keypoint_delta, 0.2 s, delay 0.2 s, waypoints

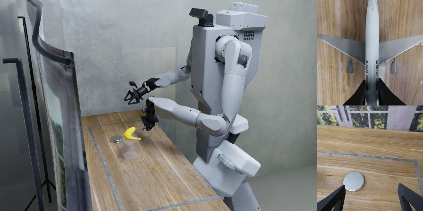R -209 703 2009, -79 46 -41, -46 0 89, 69. L -67 844 1866, -12 94 32, 94 1 33, 15. Camera 936, 0 34 94, 100 0 0

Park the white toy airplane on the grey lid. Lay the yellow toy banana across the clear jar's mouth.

R503509553478499519498498538 L438495520491499498519500509
